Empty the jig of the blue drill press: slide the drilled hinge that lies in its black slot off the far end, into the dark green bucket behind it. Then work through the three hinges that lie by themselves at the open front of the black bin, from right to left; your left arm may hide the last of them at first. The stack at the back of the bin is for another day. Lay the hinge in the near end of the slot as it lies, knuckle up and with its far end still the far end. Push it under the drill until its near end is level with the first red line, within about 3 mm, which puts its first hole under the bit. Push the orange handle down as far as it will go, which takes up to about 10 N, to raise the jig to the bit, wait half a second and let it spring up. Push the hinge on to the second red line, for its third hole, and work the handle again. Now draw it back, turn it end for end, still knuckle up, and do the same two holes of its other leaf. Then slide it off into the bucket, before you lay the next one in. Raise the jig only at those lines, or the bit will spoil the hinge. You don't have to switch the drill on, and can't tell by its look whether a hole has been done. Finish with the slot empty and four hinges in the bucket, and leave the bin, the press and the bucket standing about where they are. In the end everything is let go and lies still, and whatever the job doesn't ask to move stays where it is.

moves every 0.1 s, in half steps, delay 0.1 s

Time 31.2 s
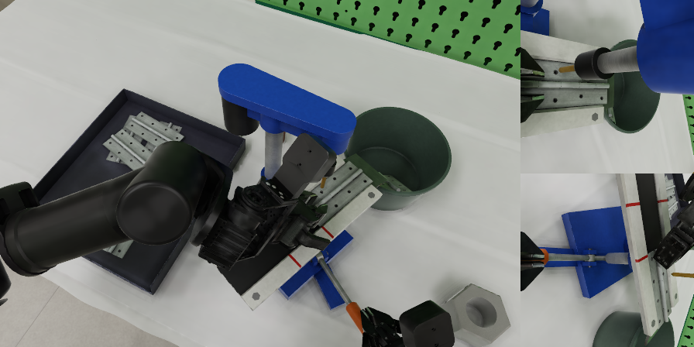C558 R540666289470563571592499540000e550615166 L522650329554570547566500424017e412617291

R500572474 L499486503
R498562479 Le494490511
R496552484 Le493488514
R495534487 L496500506
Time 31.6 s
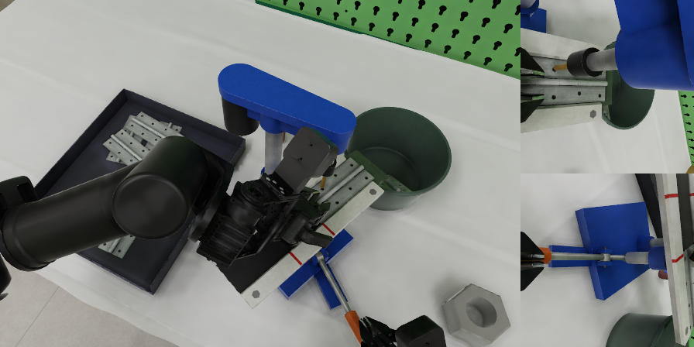C558 R541675287470563572592498540000e548616165 L522647329555569547565499424017e412616293

R495528487 L495502504
R496528484494502502500 L497502503
R495526483494502500500
R495526483492500501500
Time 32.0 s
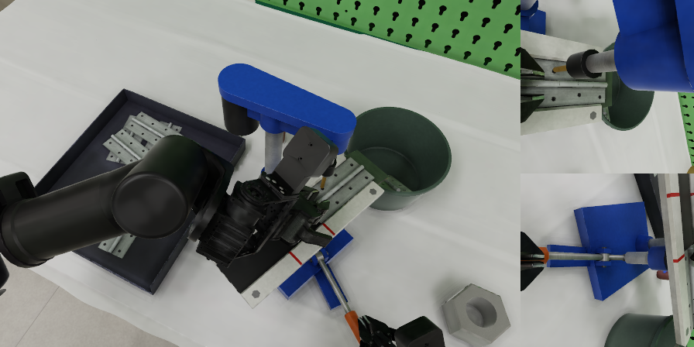C558 R540675288470562573592498540000e547617165 L522647329555569547565500424017e411615293

R495526483492500501500
R494506485492500501500
R493486488492500501500
R494468496
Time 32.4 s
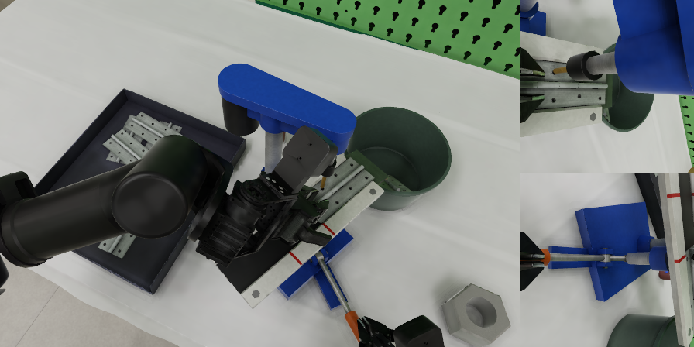C558 R540674287470563571592499539000e547616165 L522648329555569547566500425017e411615293

R494458502
R495458504 L500514500
R496458506 L500526500
R499478503 L499526496
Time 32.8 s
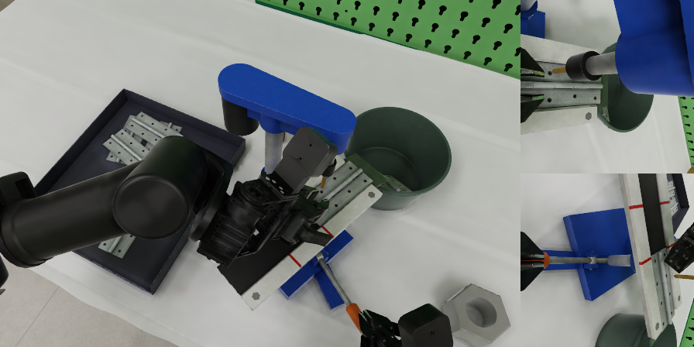C558 R539665288469564570592500540000e549615165 L522649330555569548566500425017e411615293

R499492503 L499518496
L499508498500500500483e495492509
L499506498500500500483e496492510
L497498499501500502492
